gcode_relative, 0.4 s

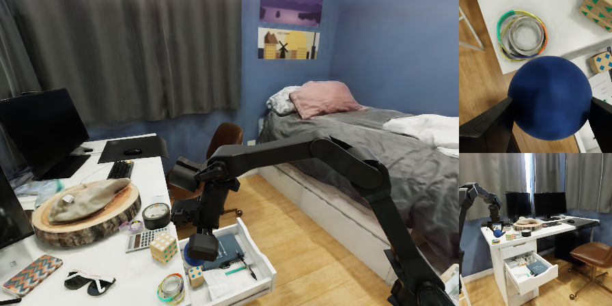R 381 -300 121, 29 -10 -95, -40 -91 -3, 47. Camera 474 79 537, -40 -83 -39, -90 44 -2

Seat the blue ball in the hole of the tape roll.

G91 G1 X53.2 Y-2.5 Z-15.5 A-1.2 B0.1 C3.5 S40.5
